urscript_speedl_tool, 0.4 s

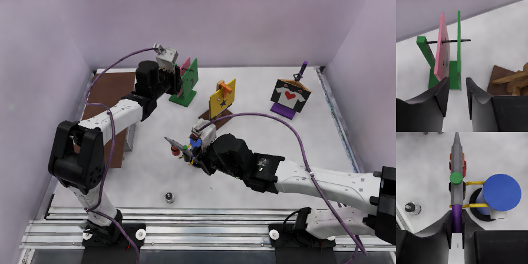R -23 660 334, -72 45 53, 59 -2 81, 13. L -90 622 640, 44 26 86, 90 -5 -44, 25. Camera 827, -2 84 54, 100 3 0

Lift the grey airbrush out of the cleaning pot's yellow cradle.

speedl(in_tool([0.000, 0.001, 0.001, -0.01, 0.00, 0.00]), a=5) # right
rq_move(255) # right
speedl(in_tool([0.000, 0.000, 0.000, 0.00, 0.00, 0.00]), a=5) # left
rq_move(182) # left
